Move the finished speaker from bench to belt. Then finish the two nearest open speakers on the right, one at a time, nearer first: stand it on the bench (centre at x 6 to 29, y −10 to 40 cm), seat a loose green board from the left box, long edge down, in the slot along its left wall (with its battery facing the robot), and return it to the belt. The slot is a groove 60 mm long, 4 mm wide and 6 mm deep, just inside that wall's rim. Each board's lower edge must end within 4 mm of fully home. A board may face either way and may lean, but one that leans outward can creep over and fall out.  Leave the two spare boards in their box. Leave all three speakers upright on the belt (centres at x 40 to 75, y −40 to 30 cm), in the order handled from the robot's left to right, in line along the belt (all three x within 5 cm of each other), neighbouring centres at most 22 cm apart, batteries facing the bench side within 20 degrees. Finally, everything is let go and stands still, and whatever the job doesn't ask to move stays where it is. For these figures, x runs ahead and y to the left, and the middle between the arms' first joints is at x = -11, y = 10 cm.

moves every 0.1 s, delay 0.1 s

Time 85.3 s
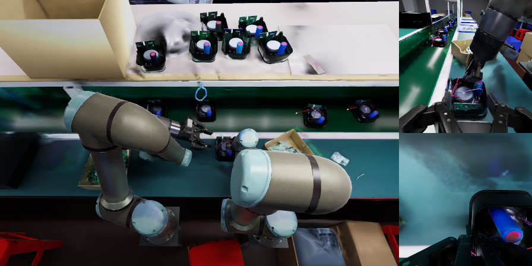C560 R539754373501594534400500503004 L507732372588548496496499400065

R500500500500500500495
R500500500500500500495
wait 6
R500494500 L499500500
R500488500 L498500499
R500485501 L497500499501501501500
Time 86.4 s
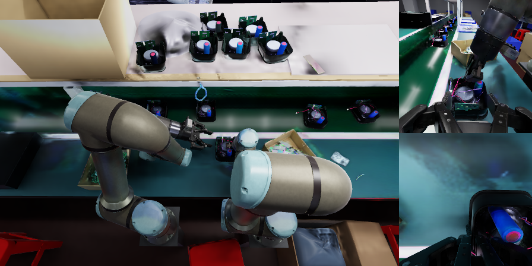C560 R538753373501594534400500503005 L507732372588548496496499400065

R501487505 L496500499
R502489507 L495499500502501502500
R504493512 L492499499502500502500
R505496515 L490499499503501503500
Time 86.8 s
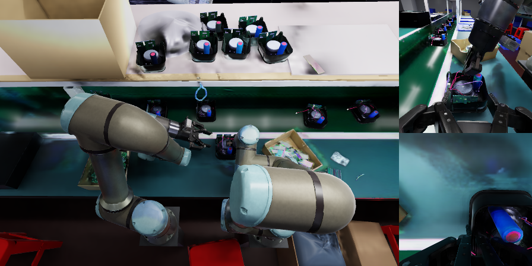C560 R539749374501594534400500503005 L505732372587549496495500400065

R505499517 L488499498504501503500
R505498518 L489499499504501504500
R505499517 L489499498504501503500
R505499518 L489499498504501503500
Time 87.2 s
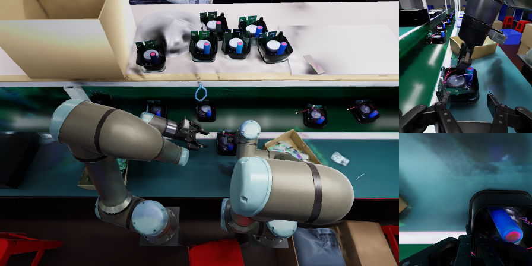C560 R540749380501594534400500503005 L502731372585553497494504400065

R505499517 L488499498504501503500
R505499517 L488499499504501504500
R505499517 L488499499504501504500
R505500517 L489499498504502504500
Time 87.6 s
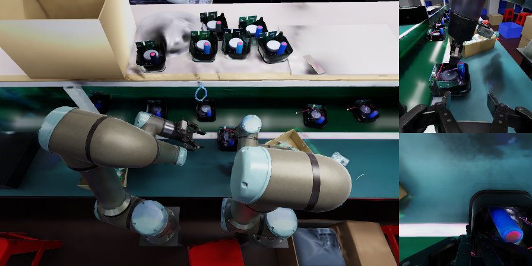C560 R542749385501594534400500503005 L498731371583556498492509401065

R505499517 L489499498504502503500
R505499517 L489499498504502503500
R505499517 L488499499504502503500
R505500518 L488499498504502504500
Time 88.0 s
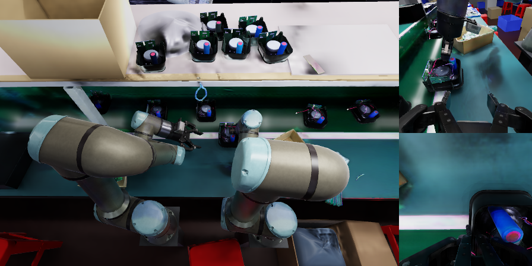C560 R543749391501594534400500503005 L494731370580560499489513401065

R505500517 L488499498505502503500
R504500517 L489499499505502503500
R504500517 L489500498504502503500
R504500518 L489500499504502503500
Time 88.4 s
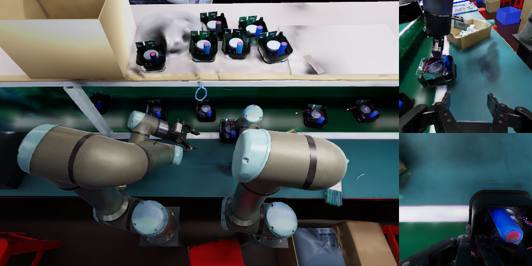C560 R545749397501594534400500503005 L489731370578563501486518403065

R504500517 L489499499504502503500
R503499517 L489499499504503503500
R503499517 L490499498504503503500
R503499518 L490499499505503503500
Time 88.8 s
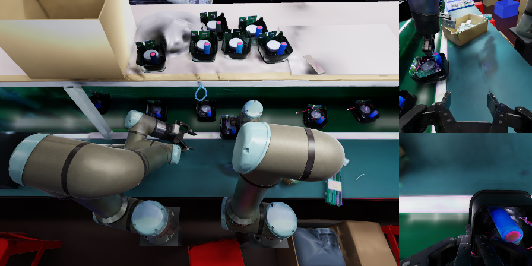C560 R546749403501594534400500503005 L486730369575566501482522404065

R503500517 L490499499505502503500
R503500517 L489499498504502503500
R503500517 L491500498503502502500
R502500518 L493500499503502502500
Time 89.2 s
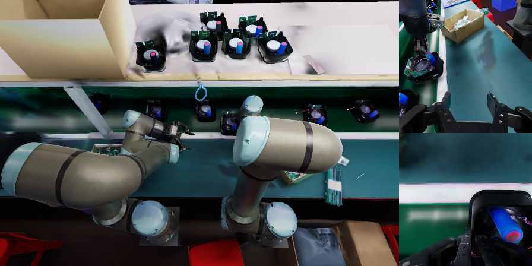C560 R547749409501594534400500503005 L482730369573568503479526406065

R502500518 L495500500502502501500
R502500517 L496499499502501502500
R502500517 L496499499502501501500
R502500517 L496499499502501502500
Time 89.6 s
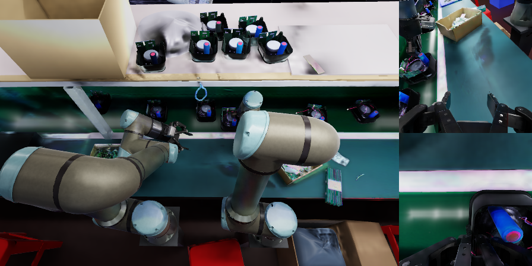C560 R548749415501594534400500503005 L480730369572569503477528407065

R501500518 L495500499502502501500
R502500517 L495500499
R501500517 L494500500503502501500
R502500516 L494499499503502502500
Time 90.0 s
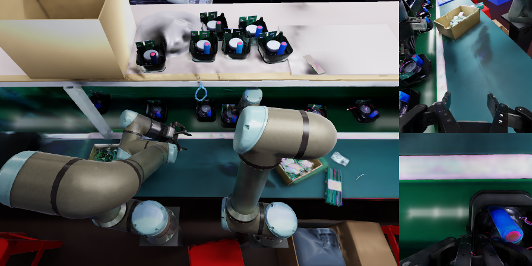C560 R548749421501594534400500503005 L479730368571570503475530408065

R501500516 L494499499503502502500
R501501514 L494499499503502502500
R501501513 L495500500503502501500
R501501511 L495499500502502502500
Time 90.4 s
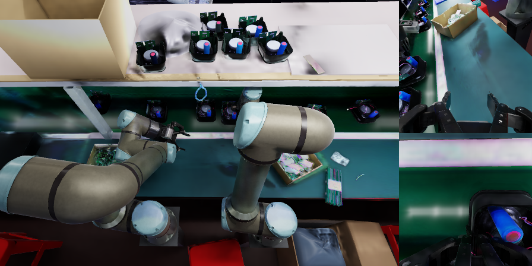C560 R548749426501594534400500503005 L477730368570572504472533410065

R501500510 L496500500501501501500
R500500509 L496499500502501501500
R500500507 L497500499
R500501507 L496500498502501501500
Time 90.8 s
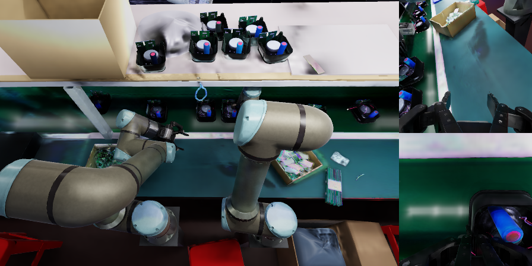C560 R549750429501594534400500503005 L475730368569572505470534411065

R501502506 L496500499501502502500
R501503506 L495500499502502502500
R500503505 L496500500
R500502505 L496500499502501501500
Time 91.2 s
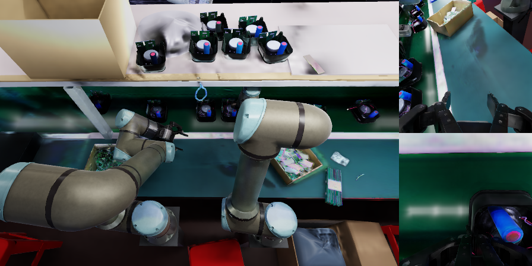C560 R549751431501594534400500503005 L474730368568573504468535412065

R500502505 L497500499
R500502504 L497500499
R500502504 L497500500501501500500
R500502503 L497499500
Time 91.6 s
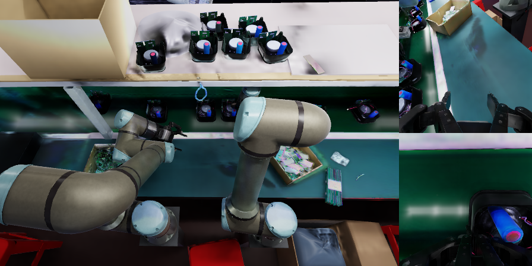C560 R549752432501594534400500503005 L473730368567574505467536413065

R500502502 L498499500502501501500
R500502502
R500502501 L498500499
R500503501 L498500499501501500500
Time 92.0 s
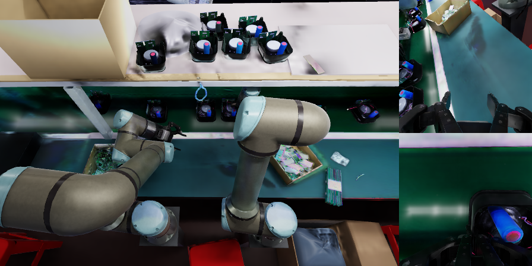C560 R549753432501594534400500503005 L472729368567574506466537414065

R500502501 L498500499
R500503501 L498500499501502501500
R500503501 L498500499
R500503501 L498500500
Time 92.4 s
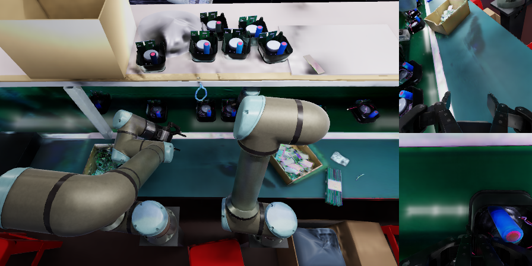C560 R549753432501594534400500503005 L471730368566575505464538415065

R500503501 L498500500
R500502501 L498500500501501500500
hold
hold
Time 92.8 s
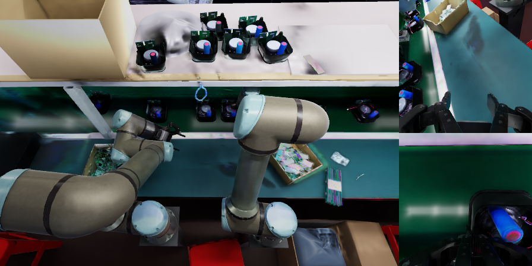C560 R549754433501594534400500503005 L470730368566575505463538415065

hold
hold
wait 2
R500500500500500500514
R500500500500500500511
